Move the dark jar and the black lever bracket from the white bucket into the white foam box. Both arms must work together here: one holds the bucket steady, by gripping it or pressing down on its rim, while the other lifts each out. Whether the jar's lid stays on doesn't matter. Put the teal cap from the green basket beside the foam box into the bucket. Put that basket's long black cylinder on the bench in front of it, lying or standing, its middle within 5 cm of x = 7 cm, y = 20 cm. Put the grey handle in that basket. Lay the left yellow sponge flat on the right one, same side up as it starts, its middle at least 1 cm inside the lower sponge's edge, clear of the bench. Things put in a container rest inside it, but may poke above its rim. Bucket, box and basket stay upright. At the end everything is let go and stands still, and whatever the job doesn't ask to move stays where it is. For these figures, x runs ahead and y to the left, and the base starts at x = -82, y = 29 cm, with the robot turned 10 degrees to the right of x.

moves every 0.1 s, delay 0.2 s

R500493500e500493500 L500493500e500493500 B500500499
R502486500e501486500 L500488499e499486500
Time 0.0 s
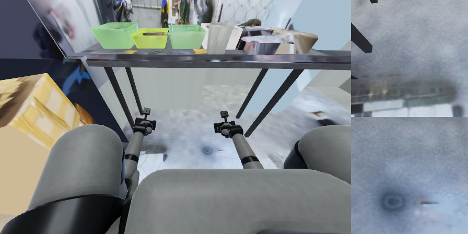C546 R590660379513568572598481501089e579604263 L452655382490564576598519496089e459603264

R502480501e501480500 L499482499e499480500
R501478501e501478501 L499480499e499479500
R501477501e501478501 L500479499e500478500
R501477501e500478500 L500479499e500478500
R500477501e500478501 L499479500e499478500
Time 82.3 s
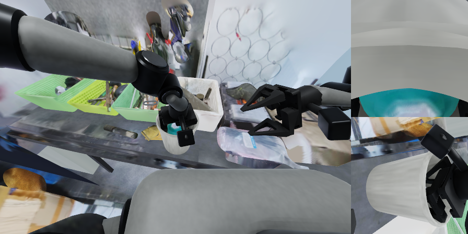C546 R543551299413547486451417528079e611497243 L498581319495598517403499478073e430490269

L500460499
L499455499
L498457494500500500517
L497459489500499500517
L497470484500499500510
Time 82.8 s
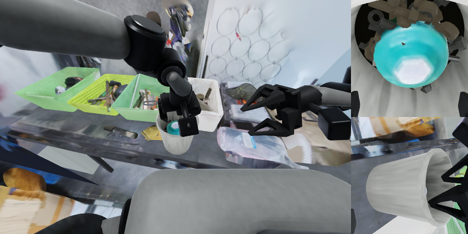C546 R543551299413547486451417528079e611497243 L499566318495598517402498479076e430487263

L499480481
L499488483
L498491489
L499495494e504494489
L500496496e506493491
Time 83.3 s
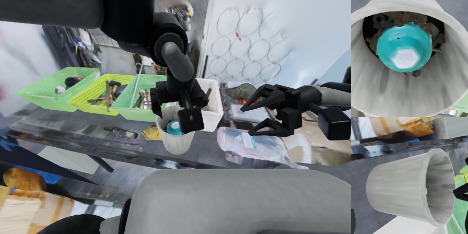C546 R543551299413547486451417528079e611497243 L498555312495598517403499478089e428485253

L500497499
L501497499
hold
hold
hold
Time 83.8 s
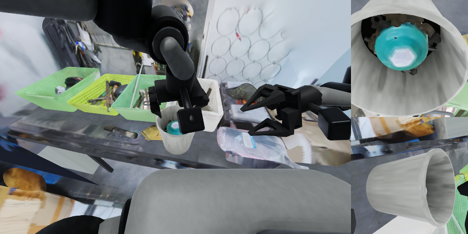C546 R543551299413547486451417528079e611497243 L498553310494598518403498478089e429483250

hold
hold
hold
hold
hold
hold
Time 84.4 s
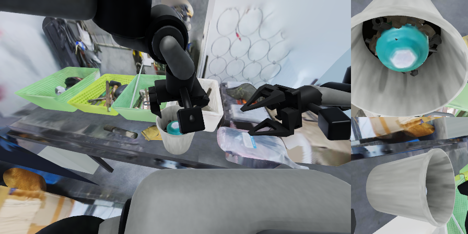C546 R543551299413547486451417528079e611497243 L498553310494598517402498478089e430483250

hold
hold
hold
hold
hold
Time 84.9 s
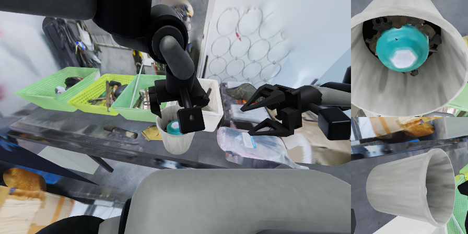C546 R543551299413547486451417528079e611497243 L498553310495598517402498478089e430483250

done
